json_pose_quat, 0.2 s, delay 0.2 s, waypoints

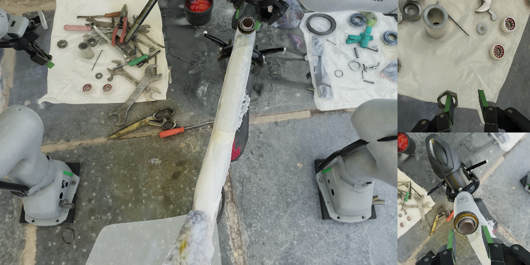R 225 -123 554, 15 -1 -99, -56 -82 -8, 43. L 423 540 99, -6 -36 -93, -83 -50 25, 42. Camera -270 -14 1147, 36 1 -93, -1 -100 -1
{"right": {"position": [0.225, -0.123, 0.554], "rotation": [0.019, -0.952, 0.296, -0.074], "gripper": 0.043}, "left": {"position": [0.423, 0.540, 0.099], "rotation": [0.178, 0.864, -0.467, 0.061], "gripper": 0.042}}

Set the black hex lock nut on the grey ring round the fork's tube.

{"right": {"position": [0.203, -0.180, 0.575], "rotation": [0.017, -0.952, 0.296, -0.070]}, "left": {"position": [0.419, 0.606, 0.082], "rotation": [0.259, 0.751, -0.570, 0.207]}}
